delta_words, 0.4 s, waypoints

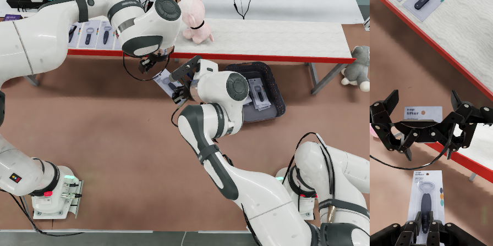R -10 757 461, -43 78 45, 73 1 68, 17. L -103 747 569, -20 95 24, 74 -1 67, 89. Camera 1075, 2 92 40, 100 -2 0

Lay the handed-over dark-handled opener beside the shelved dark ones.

R right 8 up 18 away 11 tipnear 1 tipright 1 close 17 L right 11 up 5 near 1 ccw 1 tipleft 2 open 1
